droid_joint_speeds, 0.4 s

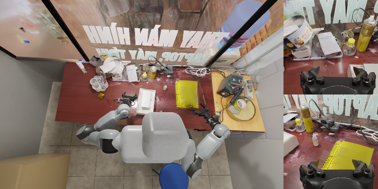R joints 82 -73 -85 115 4 -30 -80, 287 -461 231, 74 30 -60, 37 -93 -2, 89. L joints 53 -44 9 -138 -83 40 -73, 406 125 247, 73 -11 -67, -15 -99 1, 89. Camera 31 47 1413, 29 -2 -96, -1 -100 1

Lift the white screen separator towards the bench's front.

[0.00, 0.00, 0.00, 0.00, 0.00, 0.00, 0.00, 0.00, -0.89, -0.09, 0.88, 0.09, -0.69, -0.48, -0.59, 0.00]
